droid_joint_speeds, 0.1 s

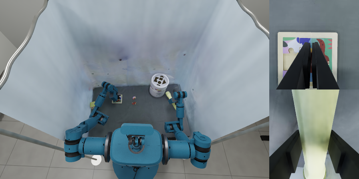R joints 136 -100 86 84 0 -115 -15, 532 -372 59, 24 10 -97, -40 91 -1, 33. L joints -124 -97 114 -82 -26 104 53, 557 208 43, 3 -34 -94, -100 -7 0, 2. Camera -124 6 1382, 51 2 -86, 4 -100 0

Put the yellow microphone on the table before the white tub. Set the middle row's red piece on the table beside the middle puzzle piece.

[-0.38, -0.35, -0.21, 0.63, -0.36, -0.28, 0.38, 0.70, 0.19, -0.46, 0.34, -0.16, 0.44, 0.02, -0.60, 1.00]
